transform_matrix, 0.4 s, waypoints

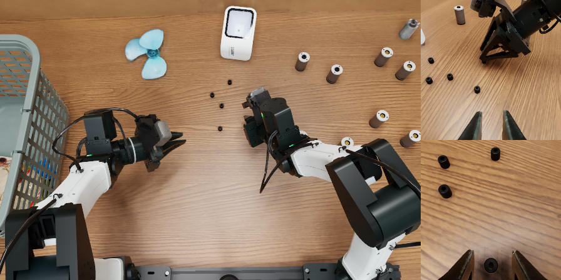R 404 -56 31, 66 33 -67, 44 -90 -1, 28. L 312 124 125, 34 -87 -37, -93 -37 2, 13. Camera 33 29 902, 33 3 -94, -1 -100 -4
right matrix: 0.604 0.441 0.664 0.404 0.292 -0.898 0.331 -0.056 0.742 -0.006 -0.670 0.031; gripper: 0.028
left matrix: 0.153 -0.928 0.339 0.312 -0.335 -0.372 -0.866 0.124 0.930 0.019 -0.367 0.125; gripper: 0.013

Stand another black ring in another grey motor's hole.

right matrix: 0.610 0.441 0.658 0.403 0.295 -0.897 0.328 -0.055 0.735 -0.006 -0.678 0.018
left matrix: 0.151 -0.930 0.335 0.312 -0.335 -0.367 -0.868 0.124 0.930 0.019 -0.366 0.125
